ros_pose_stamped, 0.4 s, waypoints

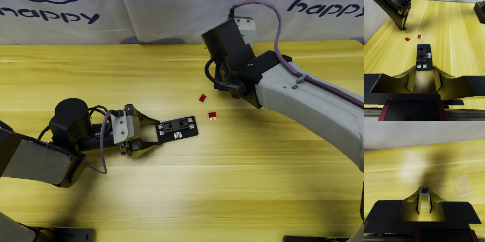R 404 -90 18, 55 -4 -83, -5 -100 2, 18. L 257 82 18, 20 -95 -24, -98 -21 0, 50. Camera 143 11 629, 23 2 -97, 3 -100 -1
right_pose: {position: {x: 0.4038, y: -0.0897, z: 0.0180}, orientation: {x: 0.957, y: -0.019, z: 0.288, w: 0.016}}
right_gripper: {position: 0.0178}
left_pose: {position: {x: 0.2567, y: 0.0818, z: 0.0176}, orientation: {x: 0.612, y: -0.495, z: 0.479, w: 0.388}}
left_gripper: {position: 0.0501}

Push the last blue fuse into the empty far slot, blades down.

right_pose: {position: {x: 0.3664, y: -0.0988, z: 0.0457}, orientation: {x: 0.948, y: 0.035, z: 0.316, w: -0.031}}
right_gripper: {position: 0.0040}
left_pose: {position: {x: 0.2592, y: 0.0827, z: 0.0157}, orientation: {x: 0.620, y: -0.491, z: 0.481, w: 0.379}}
left_gripper: {position: 0.0348}
